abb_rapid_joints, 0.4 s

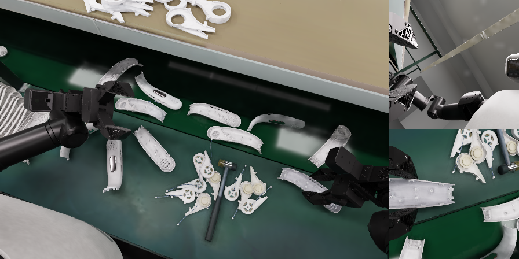R joints -6 -67 15 -77 -2 1 72, 377 -491 52, 9 33 -94, 97 -25 0, 49. L joints -16 28 -44 -86 42 -60 -62, 302 -16 363, -17 -83 53, -84 -16 -52, 63. Camera 146 -204 759, 38 13 -91, 33 -95 0
T_ROB_R: MoveAbsJ [-5.7,-66.7,14.5,-77.2,-1.9,1.0,71.6], vmax, fine, tool0;
T_ROB_R: g_MoveTo 48.5;
T_ROB_L: MoveAbsJ [-15.8,28.2,-43.9,-86.2,41.8,-59.5,-62.3], vmax, fine, tool0;
T_ROB_L: g_MoveTo 63.1;

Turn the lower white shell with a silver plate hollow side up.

T_ROB_R: MoveAbsJ [-6.5,-65.6,15.2,-76.1,-1.1,0.7,71.2], vmax, fine, tool0;
T_ROB_R: g_MoveTo 64.8;
